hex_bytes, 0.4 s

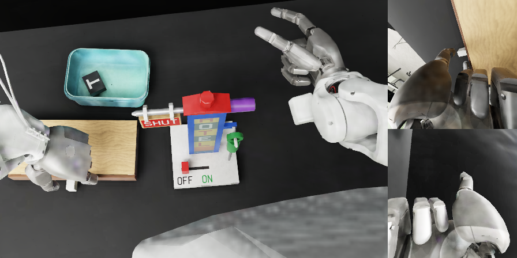R 128 689 409, -92 5 40, -34 -61 -71, 95, tips -62 -45 198, -63 -160 196, -24 -79 96, -4 -83 91, 16 -88 80. L -239 817 160, -25 96 -8, 92 27 29, 38, tips -46 72 198, -46 120 198, -25 76 99, -5 79 94, 14 82 84. Camera 871, 0 95 31, 100 0 0

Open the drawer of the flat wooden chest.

8008008008008008000008008008008008008008008008008008008008008008007F18288DA7FF8008039A3800800800800800800800800800800800800800800800
